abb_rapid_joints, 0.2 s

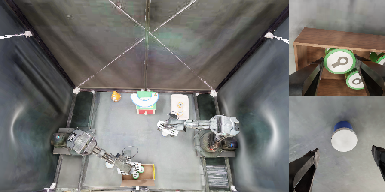R joints -12 2 32 0 56 105, 66 -150 70, 0 1 -100, -47 -88 -1, 73. L joints -26 23 13 1 55 -129, -188 96 28, 0 0 -100, 19 -98 1, 42. Camera -212 17 1258, 43 -1 -90, 1 -100 1
T_ROB_R: MoveAbsJ [-12.4,2.2,31.9,0.0,55.6,104.8], vmax, fine, tool0;
T_ROB_R: g_MoveTo 73.0;
T_ROB_L: MoveAbsJ [-25.8,23.1,13.0,1.2,54.8,-129.2], vmax, fine, tool0;
T_ROB_L: g_MoveTo 42.5;

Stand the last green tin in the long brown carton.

T_ROB_R: g_MoveTo 73.4;
T_ROB_L: g_MoveTo 32.3;
